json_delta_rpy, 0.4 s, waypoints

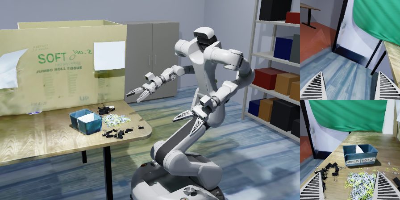R 219 -255 168, 94 2 -35, 2 -100 1, 119. L 212 266 156, 93 2 -37, 14 -94 30, 119. Base. Camera 1113 1328 816, -51 -79 -34, -84 55 0

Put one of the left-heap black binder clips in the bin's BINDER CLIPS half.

{"right": {"position": {"x": 0.0, "y": 0.0, "z": -0.3}}, "left": {"position": {"x": 0.0, "y": -0.1, "z": -0.2}}, "base": {"forward": 19.2, "left": 7.8, "turn_left": 0.8}}
